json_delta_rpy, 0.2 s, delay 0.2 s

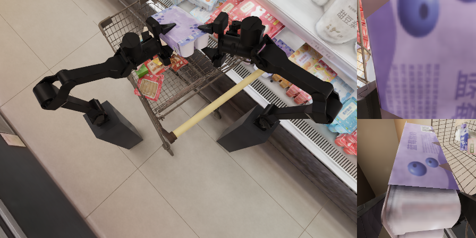R 230 -60 531, 44 85 -30, -32 -17 -93, 78. L 267 37 502, 61 -79 -1, 28 20 94, 60. Camera -225 16 1149, 24 0 -97, 3 -100 1

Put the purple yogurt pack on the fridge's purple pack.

{"right": {"position": {"x": 1.5, "y": 3.1, "z": -1.7}, "grip": 0.93}, "left": {"grip": 0.56}}
